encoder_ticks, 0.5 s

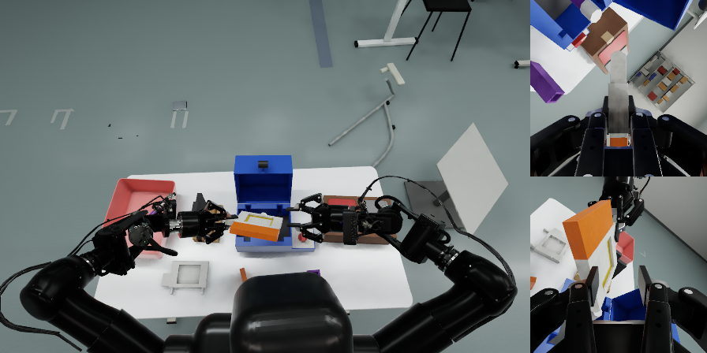R joints 103 -61 -21 101 -119 -32 30, 346 -72 357, 18 94 -28, 79 3 61, 44. L joints -114 56 47 -99 -47 -43 13, 364 99 300, 21 -88 -42, 71 -15 69, 19. Camera 32 2 1157, 49 -1 -87, -3 -100 -1
3214,1352,1813,3194,700,1684,2387,44,748,2685,2587,926,1516,1561,2196,19

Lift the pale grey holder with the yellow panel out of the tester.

3198,1374,1835,3196,689,1701,2370,44,845,2700,2532,933,1406,1521,2210,0
